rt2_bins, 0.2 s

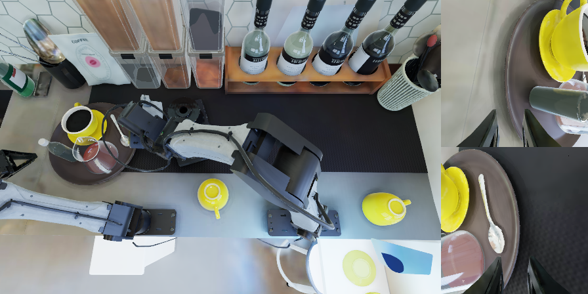R 243 239 65, 33 58 -75, 19 -82 -55, 24. L 171 556 61, 54 -43 -72, 18 -78 59, 23. Camera -10 -4 693, 33 1 -95, 1 -100 -1

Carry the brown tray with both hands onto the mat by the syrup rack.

0 133 137 117 128 128 128 195 135 120 116 126 128 127 196
